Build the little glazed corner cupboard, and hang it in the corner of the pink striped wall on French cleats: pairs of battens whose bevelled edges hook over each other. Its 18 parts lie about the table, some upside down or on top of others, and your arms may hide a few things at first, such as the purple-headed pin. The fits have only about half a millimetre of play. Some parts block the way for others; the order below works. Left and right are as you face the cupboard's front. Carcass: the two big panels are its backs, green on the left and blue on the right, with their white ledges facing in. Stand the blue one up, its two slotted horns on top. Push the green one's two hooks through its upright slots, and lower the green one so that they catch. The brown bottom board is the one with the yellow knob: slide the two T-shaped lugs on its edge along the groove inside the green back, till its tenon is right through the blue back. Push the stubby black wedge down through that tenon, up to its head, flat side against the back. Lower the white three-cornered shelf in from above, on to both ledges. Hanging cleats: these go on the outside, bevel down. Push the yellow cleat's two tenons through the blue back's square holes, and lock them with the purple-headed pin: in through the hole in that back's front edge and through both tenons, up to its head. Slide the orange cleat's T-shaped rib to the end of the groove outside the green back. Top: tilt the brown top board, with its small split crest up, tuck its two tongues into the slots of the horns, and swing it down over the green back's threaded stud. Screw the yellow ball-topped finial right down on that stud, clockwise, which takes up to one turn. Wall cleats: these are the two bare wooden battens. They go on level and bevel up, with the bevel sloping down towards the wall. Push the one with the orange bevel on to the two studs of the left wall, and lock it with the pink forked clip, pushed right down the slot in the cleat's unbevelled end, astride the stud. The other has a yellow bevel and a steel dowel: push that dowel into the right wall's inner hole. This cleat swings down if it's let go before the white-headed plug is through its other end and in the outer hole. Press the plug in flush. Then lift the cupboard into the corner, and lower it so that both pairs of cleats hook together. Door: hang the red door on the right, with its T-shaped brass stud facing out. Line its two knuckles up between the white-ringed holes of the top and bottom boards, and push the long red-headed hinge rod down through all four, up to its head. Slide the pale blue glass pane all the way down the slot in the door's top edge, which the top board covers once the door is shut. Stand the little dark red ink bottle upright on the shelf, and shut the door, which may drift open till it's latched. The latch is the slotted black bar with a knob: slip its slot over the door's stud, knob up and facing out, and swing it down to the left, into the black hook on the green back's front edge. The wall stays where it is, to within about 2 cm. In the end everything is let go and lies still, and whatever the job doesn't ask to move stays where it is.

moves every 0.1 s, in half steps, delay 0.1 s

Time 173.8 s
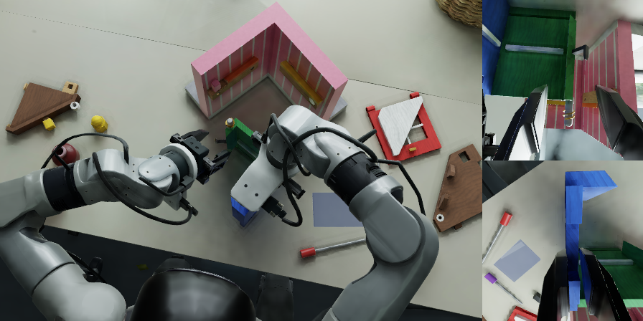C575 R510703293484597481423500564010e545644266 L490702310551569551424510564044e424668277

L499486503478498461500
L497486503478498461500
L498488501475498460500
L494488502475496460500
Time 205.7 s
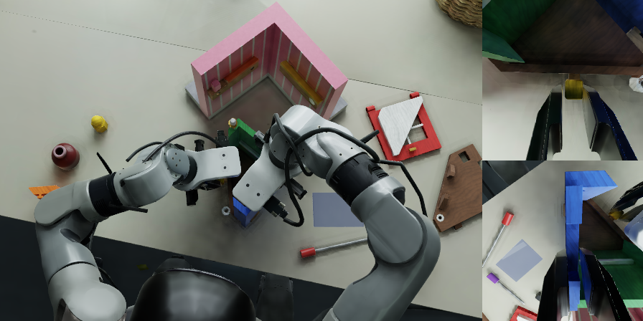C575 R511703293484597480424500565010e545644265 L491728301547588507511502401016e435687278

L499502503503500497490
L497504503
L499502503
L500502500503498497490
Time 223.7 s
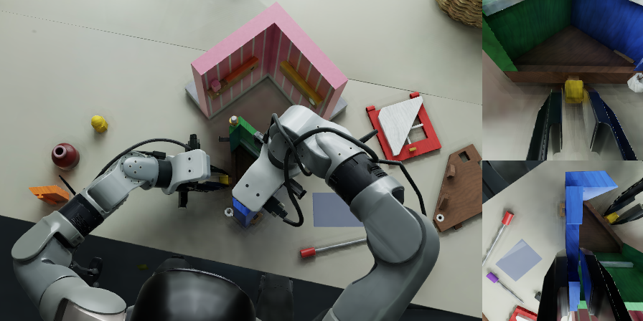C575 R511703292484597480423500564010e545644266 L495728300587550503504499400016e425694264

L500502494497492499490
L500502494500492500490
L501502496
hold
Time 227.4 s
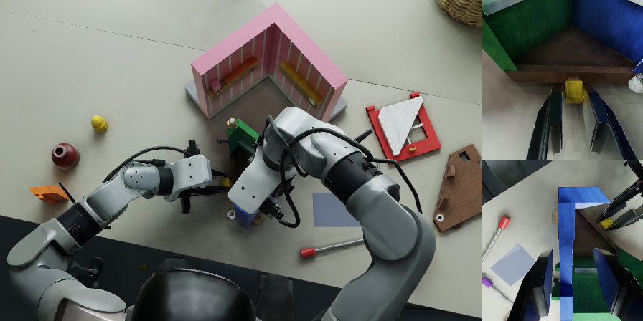C575 R509704292482596479422499563044e544645266 L495729299586550510511500401016e424694262

R508496504
R505496502
R503498501
hold
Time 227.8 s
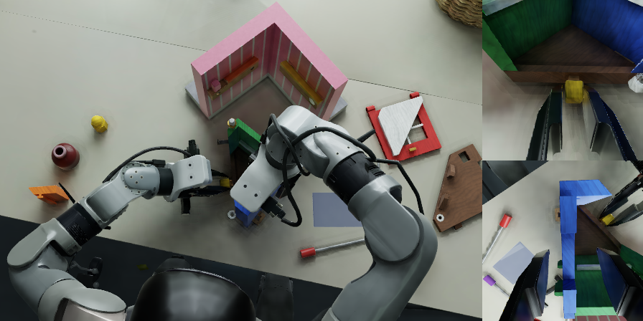C575 R510704292483596480423500564044e544644266 L495729299586550509511500401016e424694262

hold
R506480504
R510460505
R510446509
R507444508
R502464506
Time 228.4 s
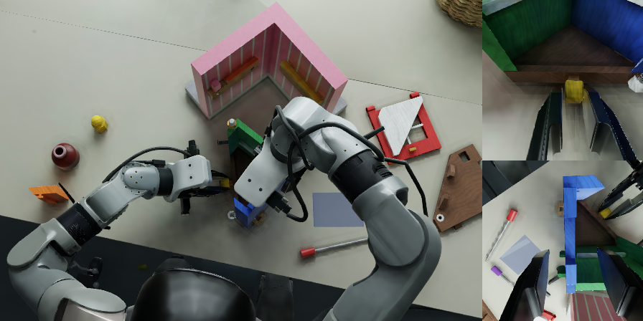C575 R512696294484597480423500564044e544642265 L495729299586550509511500401016e424694262

R501484502e495488498
hold
hold
R499504498
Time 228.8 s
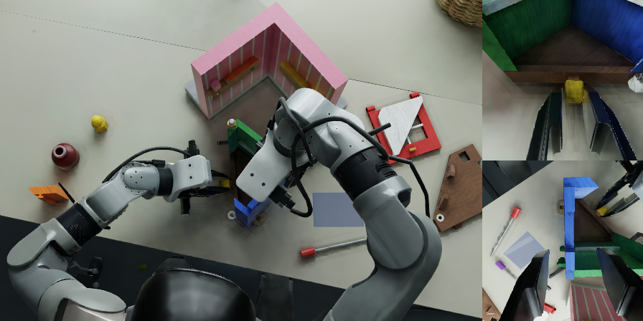C575 R512694294484597480423500563044e544641264 L495729299586550509511500401016e424694262

hold
hold
hold
hold
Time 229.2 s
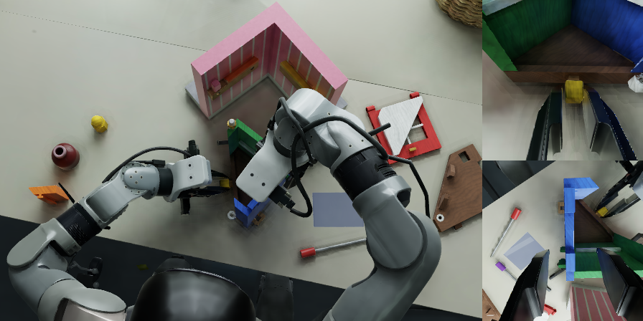C575 R512694294484596479423501564044e544641264 L495729299586550509511500401016e424694262

R524490508509488497486
R548478517519476493486
R566482525525468491491
R569492527526466489500
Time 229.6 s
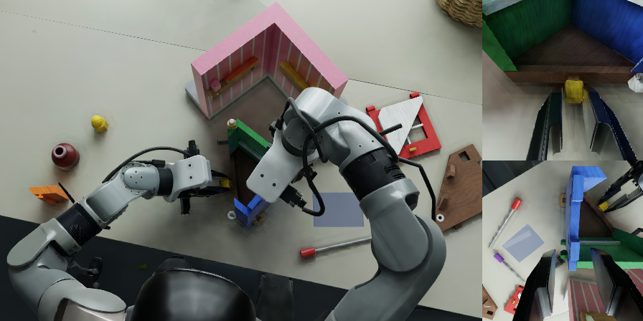C575 R516692296486598484418497558032e545641263 L495729299586550509511500401016e424694262

R568514525526464489500e513504493
R570526524526464489500e513506493
R569542522521466488500
R570550524522468490500
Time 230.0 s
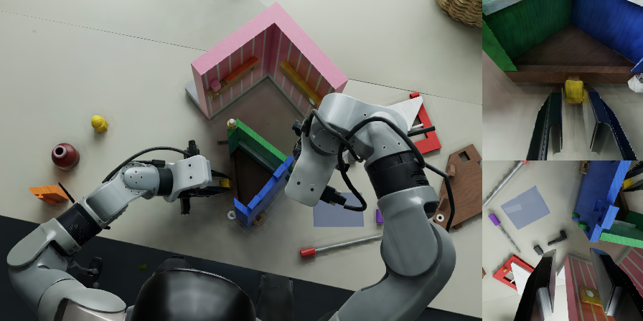C575 R529695301493600499407494537031e548642262 L495729299586550509511500401016e424694262

R550540516516478490500
R548538517516478492500
R546546518516476492500
R548548517516480490500
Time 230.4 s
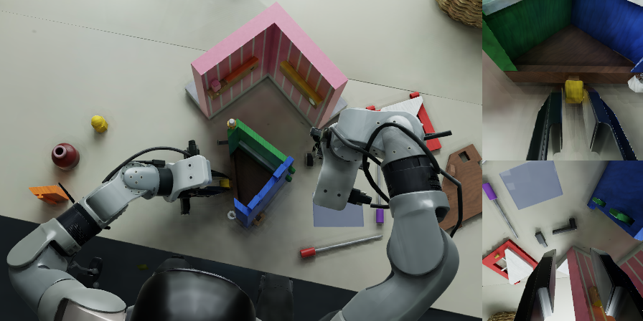C575 R537704303495600507403494523031e551647262 L495729299586550509511500401016e424694262

R547548519518478490500
R545550520518478491500
R546552518516478490500
R533530514512484492500
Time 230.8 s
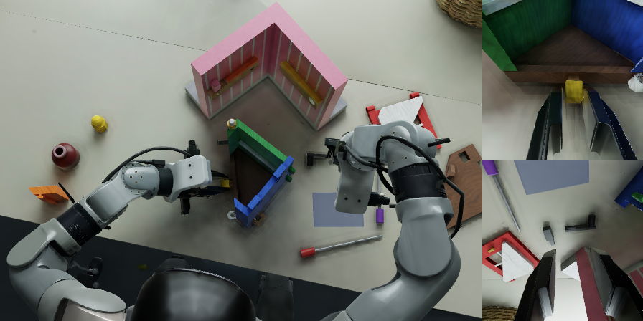C575 R544712306497599514401495512031e554652261 L495729299586550509511500401016e424694262

R526524514511486494500
R523524511511488494500
R527528510509490495500
R522522509509490495500
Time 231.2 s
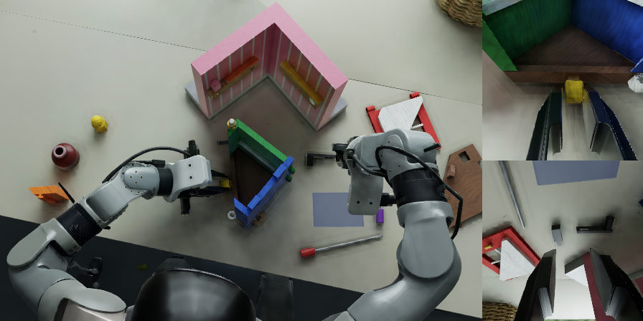C575 R548718307498598520400497503031e555655261 L495729299586550509511500401016e424694262

R518518509507492495500
R515516507505494496500
R515516505505494496500
R516516503504494494500
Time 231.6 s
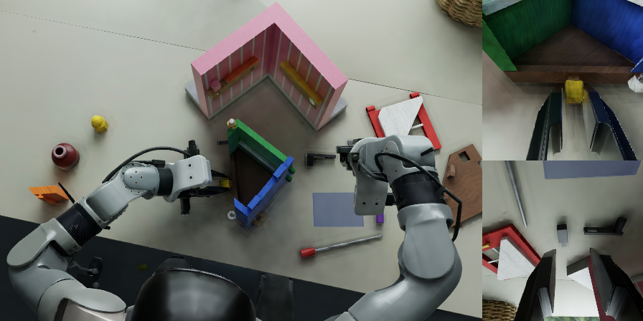C575 R550721309497597524400497499031e556656260 L495729299586550509511500401016e424694262

R516516503504494494500
R513512502503496497500
R511508500
R508504499
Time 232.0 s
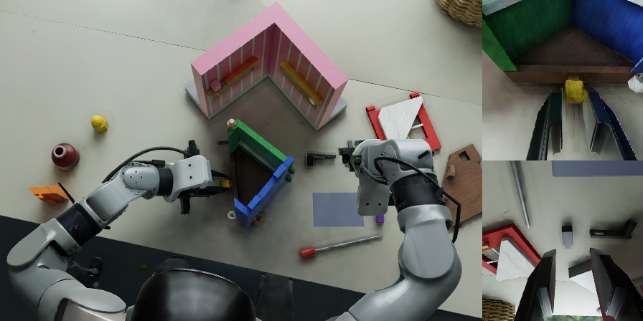C575 R551722309498597525400498497031e556657260 L495729299586550509511500401016e424694262

R508504499
R508502499
R508502499
R504502499
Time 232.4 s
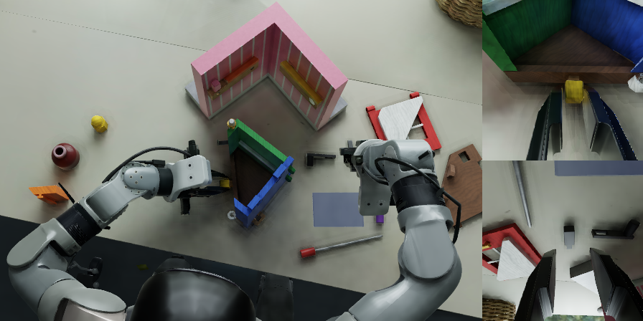C575 R552723309498597526400499497031e556657260 L495729299586550509511500401016e424694262

hold
hold
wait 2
R501516504
R501528508
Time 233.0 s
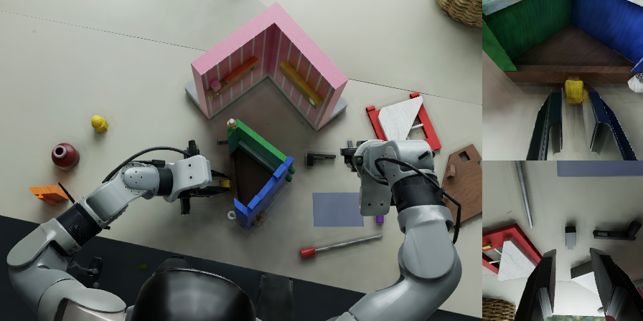C575 R552723309498597526400499497031e556658260 L495729299586550509511500401016e424694262

R501528510
R502522512
R501518510501498497500
R501518508
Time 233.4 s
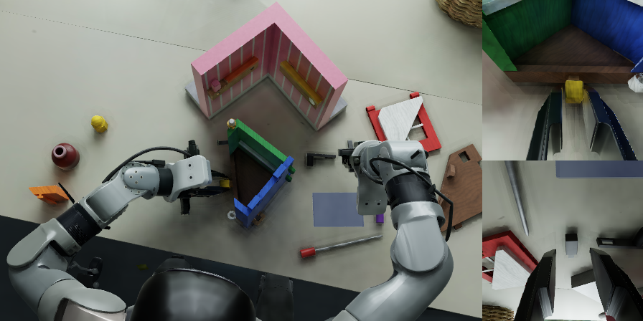C575 R552728311498597525400499496031e554660262 L495729299586550509511500401016e424694262

R503516508
R502516506
R502510506
R501510504
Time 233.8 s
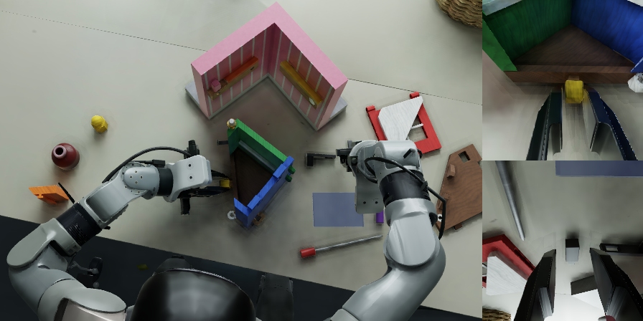C575 R552731311499597526400500496031e553662263 L495729299586550509511500401016e424694262

R501512504
R501510504
R501504504
hold
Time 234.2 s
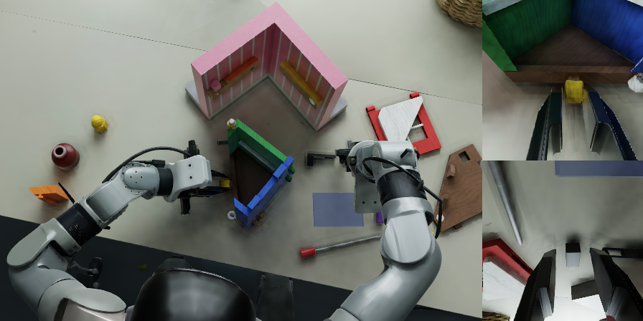C575 R552733312499597526400500496031e552664264 L495729299586550509511500401016e424694262

hold
hold
R500500500500500500469
R500500500500500500469
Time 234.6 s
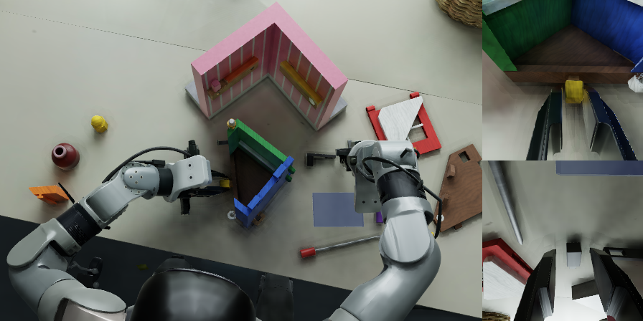C575 R552733312499597526400500496024e552664264 L495729299586550509511500401016e424694262

R500500500500500500483
R500500500500500500487
R500500500500500500487
R500500500500500500487
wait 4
R500488500
R501474497
R494460494498506507490
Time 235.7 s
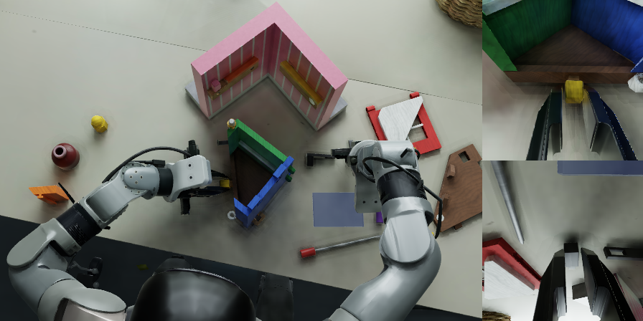C575 R552732312499597526400500495014e552663264 L495729299586550509511500401016e424694262

R488452491494510513490
R474464486491518522490
R471478483487526528490
R468486482486530533490
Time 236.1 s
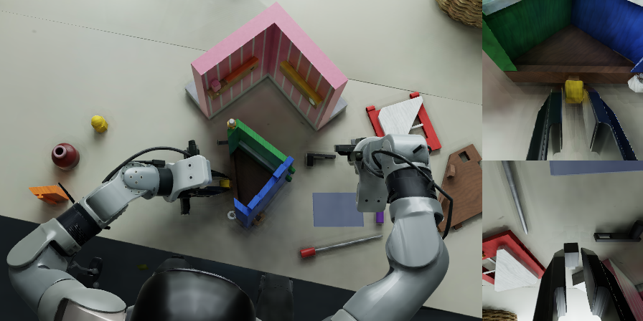C575 R551726310494597522400494503014e553660263 L495729299586550509511500401016e424694262

R470488481486530533490
R467490480486530533490
R464488481487530534490
R466486482487530534490
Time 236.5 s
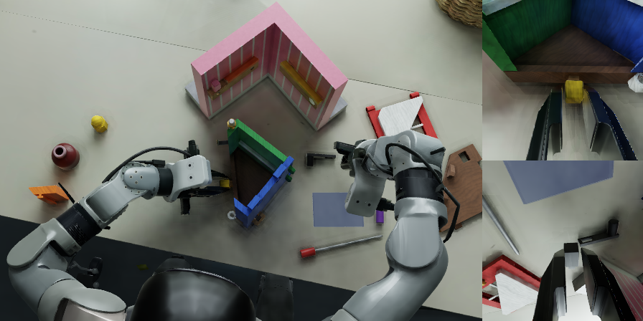C575 R546724306480597515406477524014e553661263 L495729299586550509511500401016e424694262

R466484482487530534490
R466484482487530534490
R464482483487530534490
R464480483489530534490
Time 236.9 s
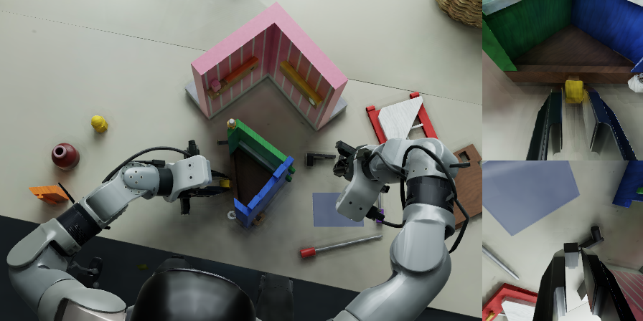C575 R542723303468594512415466541014e555662261 L495729299586550509511500401016e424694262

R462482484489528534490
R462484484487528534490
R460484484487528534490
R465482485487530534490
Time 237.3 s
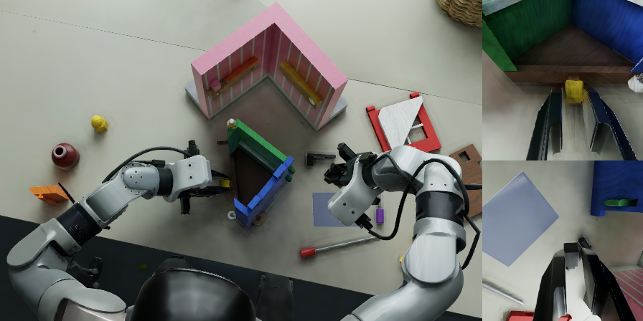C575 R538721299454588511431457558014e559663257 L495729299586550509511500401016e424694262

R467482484487532534490
R463484485487530534490
R465484485487530534490
R464484483487530534490
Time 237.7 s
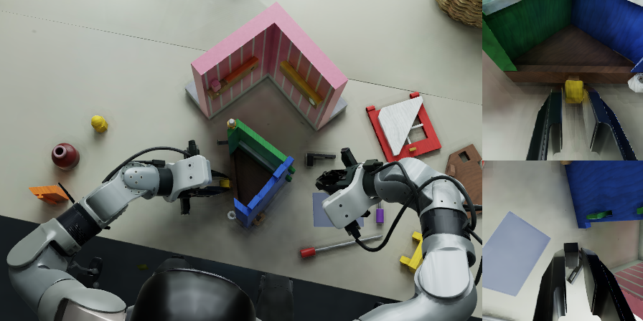C575 R533719296442580514451452573014e562662251 L495729299586550509511500401016e424694262

R466482482487530534490
R464482483485530535490
R463484485485530535490
R465484485487530534490
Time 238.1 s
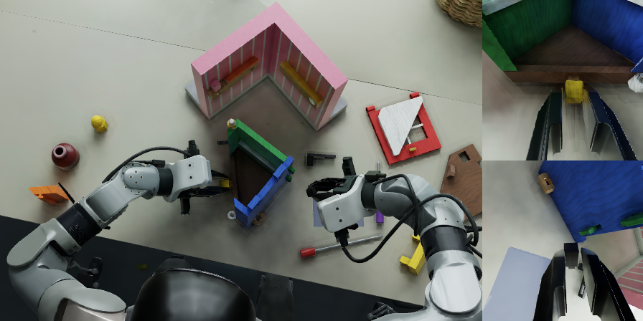C575 R528717293430569519477453585013e565662246 L495729299586550509511500401016e424694262

R467486484487530534490
R469486483487530534490
R467486484485530535490
R469486483486532533490
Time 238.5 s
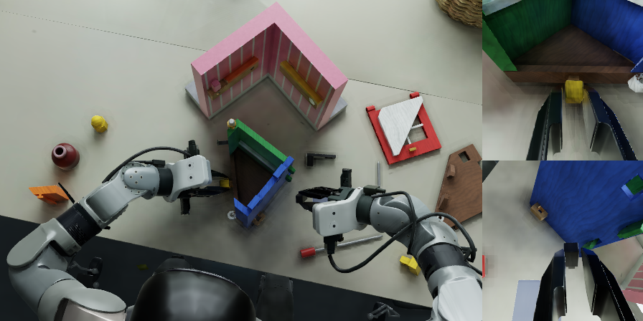C575 R524716290424559526497457590013e566662242 L495729299586550509511500401016e424694262

R469488483486532533490
R469490483484530533490
R469492483484530533490
R471494485484530533490
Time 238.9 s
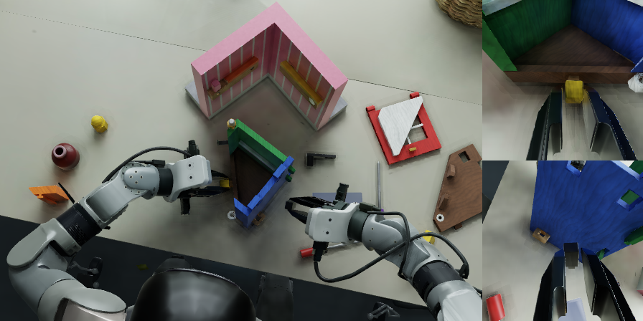C575 R519714287420548536521466592013e567662238 L495729299586550509511500401016e424694262

R472494482486530533490
R471496483486530533490
R470494481487530534490
R470496481485530535490
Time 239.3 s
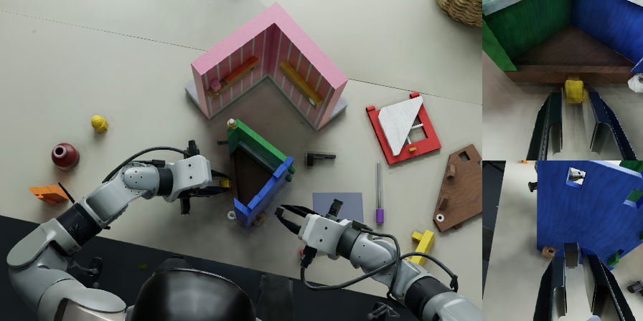C575 R515715284421537548545481587013e568664236 L495729299586550509511500401016e424694262

R470498481485530535490
R471500483486528533490
R473500484487524530490
R478498486491518522490
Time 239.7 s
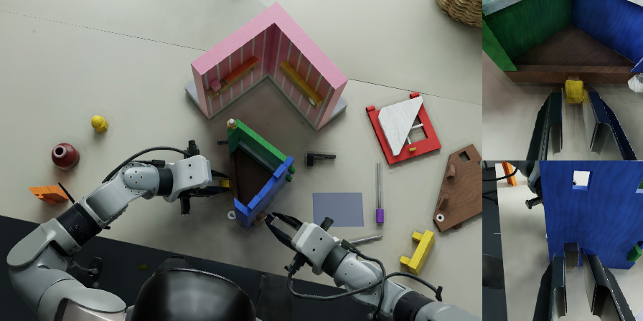C575 R511716281424529558559496580013e568668235 L495729299586550509511500401016e424694262

R483500495494510513490
R486502503498504507490
R485506505
R488506508
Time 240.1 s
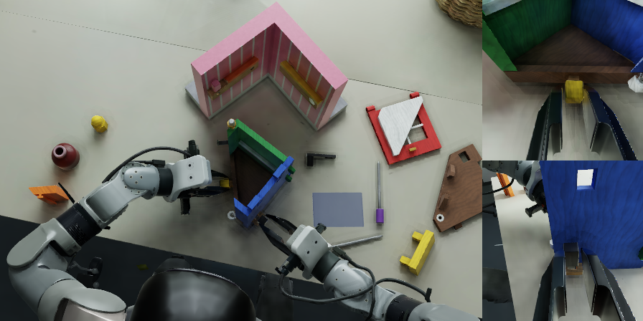C575 R508717282425525562564501577013e567671236 L495729299586550509511500401016e424694262

R490506508
R492504507
R495500504
R496498501
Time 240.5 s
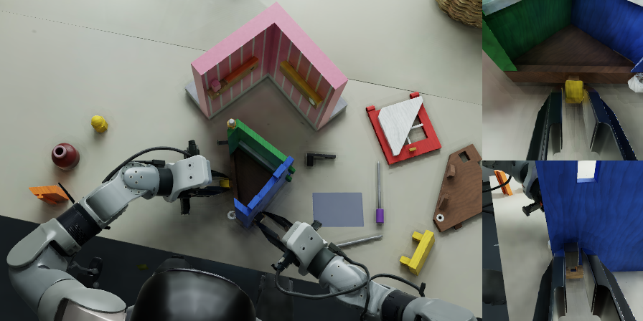C575 R507718283426526562564501577013e567673237 L495729299586550509511500401016e424694262

R496496499
R495494498
R495494498
R495494498
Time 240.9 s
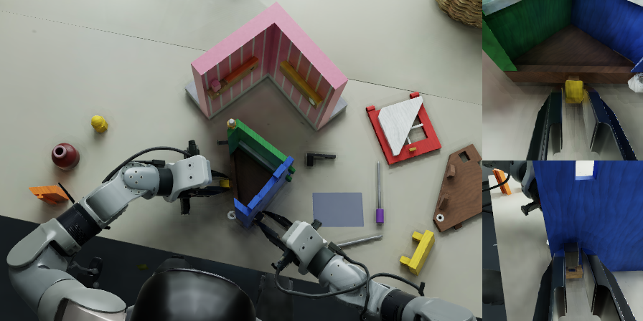C575 R507719283426526562564501577013e566673237 L495729299586550509511500401016e424694262

R497496497
hold
hold
hold
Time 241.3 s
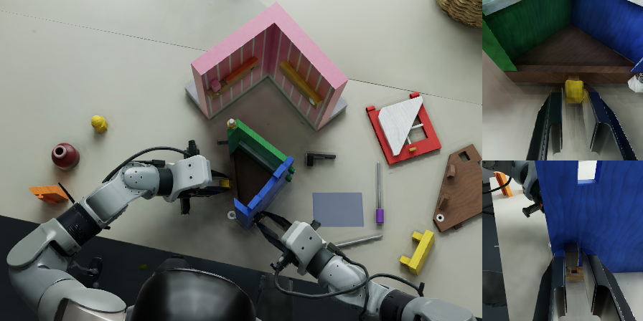C575 R507718283425525562564502577013e566673237 L495729299586550509511500401016e424694262

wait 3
R504502505
R507506508502496499490
R507506508
R502504506
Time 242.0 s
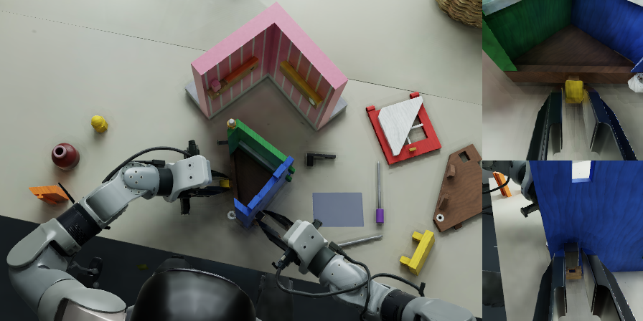C575 R508719283425525562564502577013e566673237 L495729299586550509511500401016e424694262

hold
hold
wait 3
R498498501503500503490
hold
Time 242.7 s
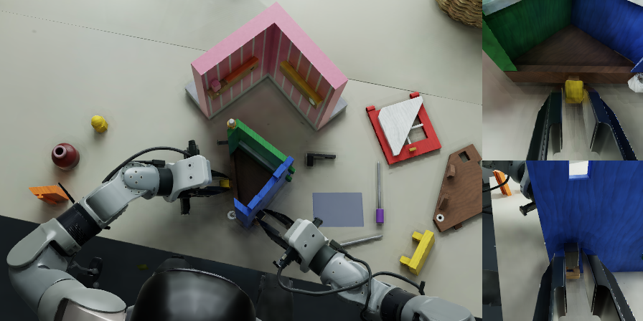C575 R508719284425524561564502577013e566674238 L495729299586550509511500401016e424694262

hold
hold
hold
R500502500
R499504498
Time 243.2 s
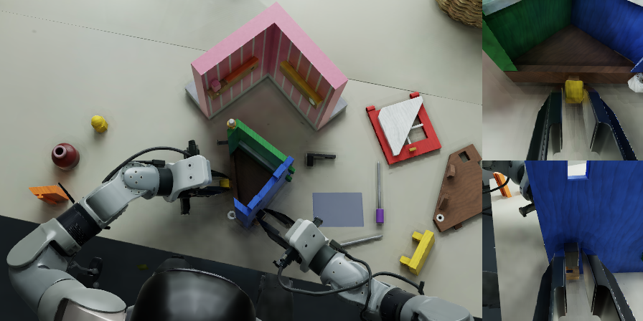C575 R508719284425523562564502577013e566674238 L495729299586550509511500401016e424694262

R499506498
R497508499
R497508497
R497508497
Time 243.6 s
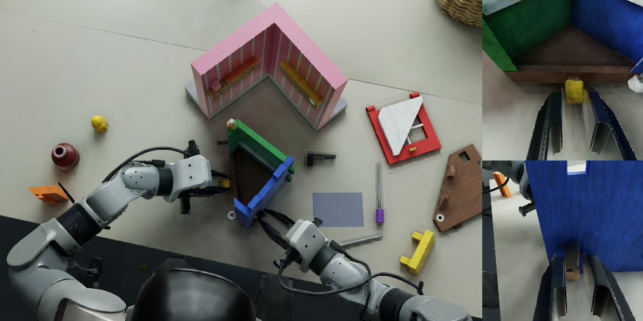C575 R508720284425522562564502577013e566675238 L495729299586550509511500401016e424694262

R497510497
R497512497
R497512497
R497510497
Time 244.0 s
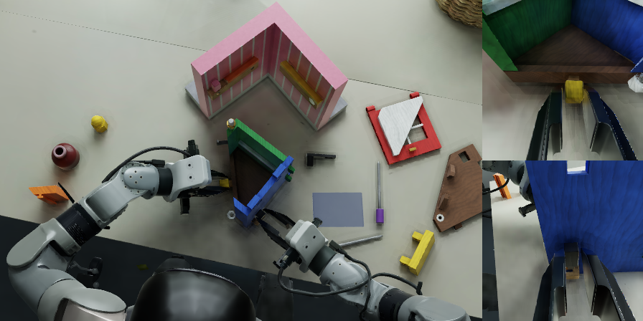C575 R508720284425521562564502577013e566676238 L495729299586550509511500401016e424694262

R497510497
R497510497
R497510497
R497510497
R496510495
R496510495
R497510497
R496512495
R496512495
R497510497
R497510497
R496506495
R498502494
R498502494
R499502496
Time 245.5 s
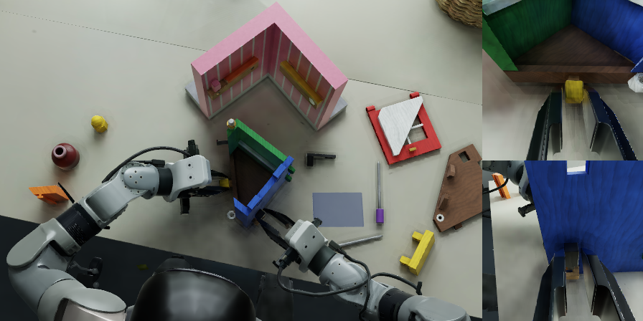C575 R508720284425522563565502576013e566676238 L495729299586550509511500401016e424694262

R499504496
R499508498
R501510497
R501512497
R499514496
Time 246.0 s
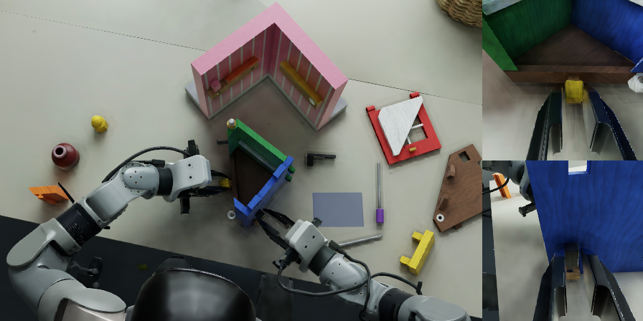C575 R508720284425521562564502577013e566676238 L495729299586550509511500401016e424694262

R499516496
R499514496
R499514496496498495490
R499514496496498495490
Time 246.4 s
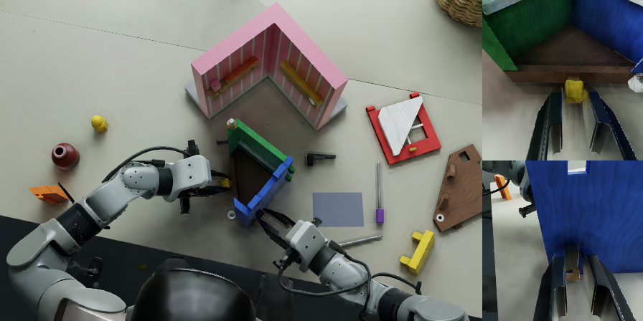C575 R508720284425520562564502577013e565676238 L495729299586550509511500401016e424694262

R499514496496498495490
R499514496496498495490
R499514496496498495490
R499514496496498495490
R499514496496500495490
R499514496496500495490
R499514496496498495490
R498514494496498495490
R499514496496498495490
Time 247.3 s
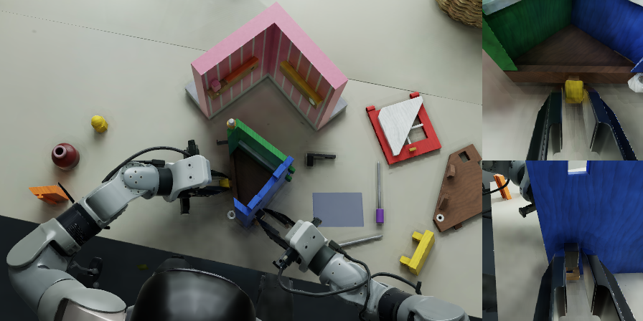C575 R507720284425520562564502577013e565676238 L495729299586550509511500401016e424694262

R499514496496498495490
R498510494496498495490
R498506494
R498506494
R498506494
R498504494
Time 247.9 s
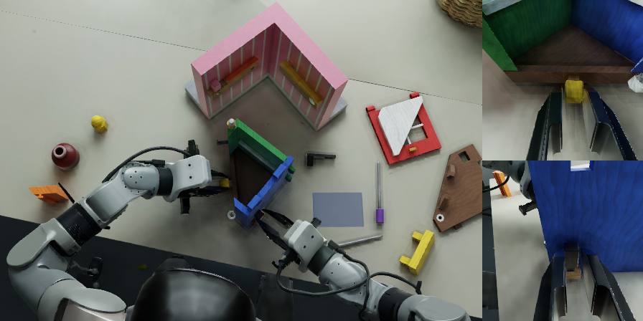C575 R507720284425522562564501577013e566676238 L495729299586550509511500401016e424694262

R498506494
R498506494
R498508494
R498510494
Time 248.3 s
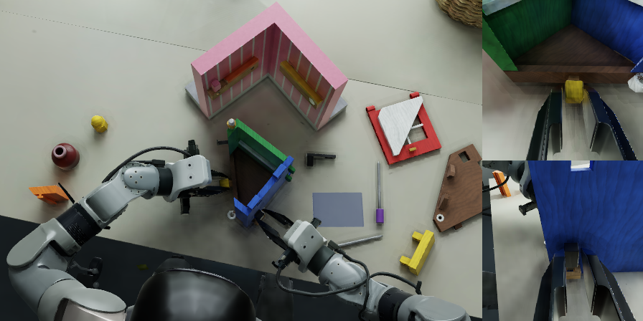C575 R507720284425522562564501577013e566676238 L495729299586550509511500401016e424694262

R501512496
R501512497
R502510499
R501508497
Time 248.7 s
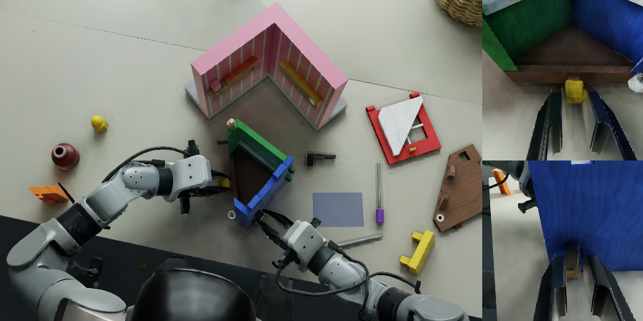C575 R507721284425522562564501577013e565676238 L495729299586550509511500401016e424694262

R501506497
R501506497
R501506497
R501504496
R501504496
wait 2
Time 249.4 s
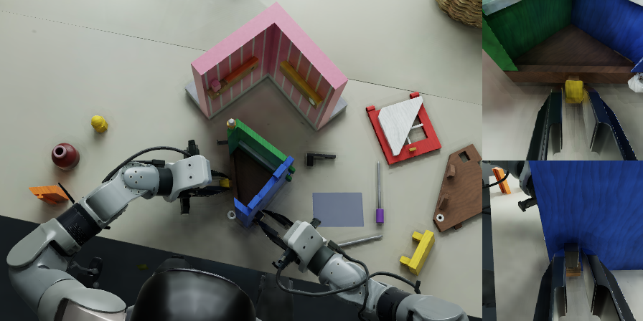C575 R507721284425523562563501577013e565677238 L495729299586550509511500401016e424694262

hold
R499506498
R500512500
R500516500
R500518500
R502512499
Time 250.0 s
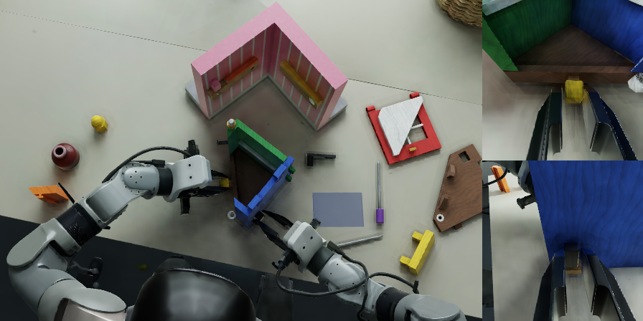C575 R507723284425523562564501577013e565678239 L495729299586550509511500401016e424694262

R502508499
R501504497
R499504498
R499504498
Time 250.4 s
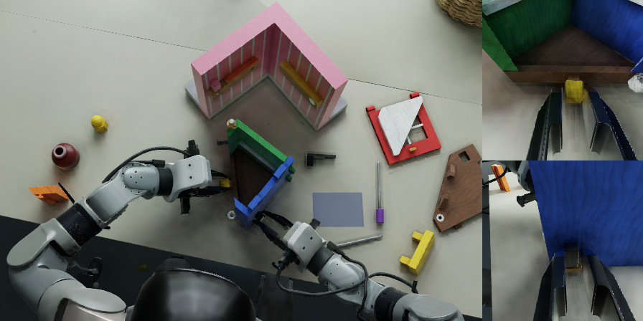C575 R507724284424522562563501577013e564679239 L495729299586550509511500401016e424694262

R502504499
R502504499
R502504499
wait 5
R500506500
R500508500
R500510500
R500510500
R500510500
